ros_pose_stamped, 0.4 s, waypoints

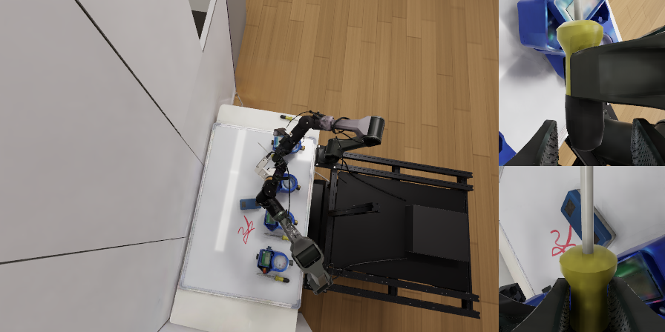R 272 -201 214, 44 61 -66, -45 -48 -75, 19. L 252 -168 228, -22 -75 -62, -38 -51 77, 38. Camera 342 119 1288, 4 -24 -97, -99 -16 0
right_pose: {position: {x: 0.2721, y: -0.2005, z: 0.2141}, orientation: {x: -0.854, y: 0.316, z: -0.109, w: 0.399}}
right_gripper: {position: 0.0186}
left_pose: {position: {x: 0.2522, y: -0.1683, z: 0.2279}, orientation: {x: 0.870, y: -0.227, z: -0.015, w: 0.438}}
left_gripper: {position: 0.0377}

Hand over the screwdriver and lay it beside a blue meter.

right_pose: {position: {x: 0.2721, y: -0.2005, z: 0.2141}, orientation: {x: -0.854, y: 0.316, z: -0.110, w: 0.399}}
right_gripper: {position: 0.0002}
left_pose: {position: {x: 0.2514, y: -0.1767, z: 0.2172}, orientation: {x: 0.873, y: -0.217, z: -0.016, w: 0.437}}
left_gripper: {position: 0.0376}
